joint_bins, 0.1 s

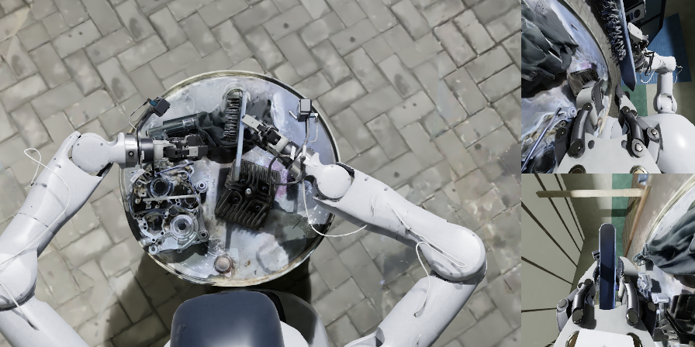R joints 18 -44 -36 -100 91 -29 -4, 556 -53 197, 68 73 1, 1 0 -100, 31. L joints -17 -50 29 -73 -74 -31 -50, 501 56 184, 3 -95 -31, -37 -30 88, 17. Camera 231 -64 1331, 17 -1 -98, -8 -100 0

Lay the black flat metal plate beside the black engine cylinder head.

128 128 128 128 128 128 128 0 133 130 126 120 119 131 139 37
